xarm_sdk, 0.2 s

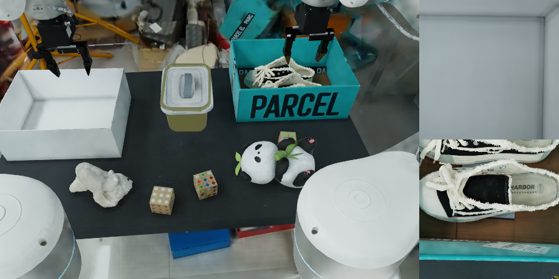R 857 -338 259, 2 -1 -100, 5 -100 1, 84. L 850 350 244, -1 -2 -100, 1 -100 2, 84. Camera 47 -20 870, 64 -3 -77, -5 -100 0
right.set_servo_cartesian([857.2, -338.3, 258.8, 179.5, -0.9, 2.8])
right.set_gripper_position(850)
left.set_servo_cartesian([849.9, 349.7, 243.9, 178.8, 0.8, 0.4])
left.set_gripper_position(850)

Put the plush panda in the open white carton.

left.set_servo_cartesian([844.2, 337.7, 243.2, 179.3, 0.3, 0.0])
